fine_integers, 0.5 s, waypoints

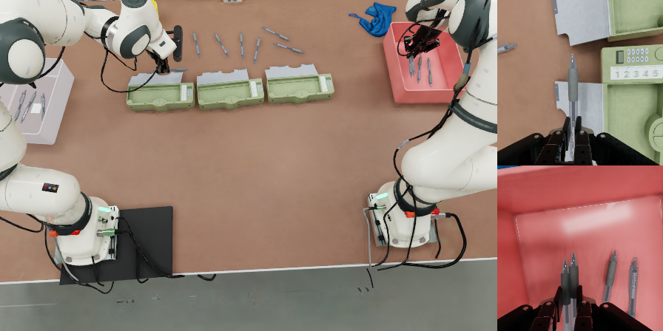R 583 -693 57, 1 2 -100, -15 -99 -2, 20. L 547 271 85, 9 -1 -100, -99 4 -9, 10. Camera -247 -3 1105, 35 -2 -94, -5 -100 0
58301,-69302,5715,-31162,2307,-171,1974,54700,27088,8481,-21351,22215,-1112,984

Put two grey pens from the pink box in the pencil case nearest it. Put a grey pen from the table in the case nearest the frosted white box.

56676,-67947,14144,-31387,-1396,40,18,48457,32534,9583,-20585,20831,-2932,0
